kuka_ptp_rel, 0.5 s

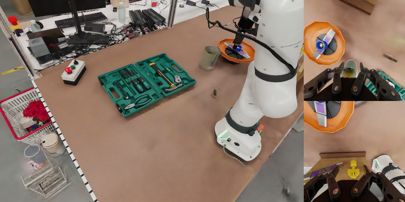R joints 31 -20 20 -145 24 106 32, 149 -209 242, -40 -5 -91, 12 -99 0, 85. L joints 41 23 -96 -131 30 125 76, 321 129 216, 0 0 -100, -52 85 1, 61. Camera -51 1145 757, 46 -46 -76, -63 -77 8

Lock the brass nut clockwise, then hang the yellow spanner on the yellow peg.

R: PTP_REL {A1 -0.91, A2 1.64, A3 -0.58, A4 2.28, A5 -1.20, A6 -0.85, A7 -0.36}
R: GRIP(86.3)
L: GRIP(60.2)
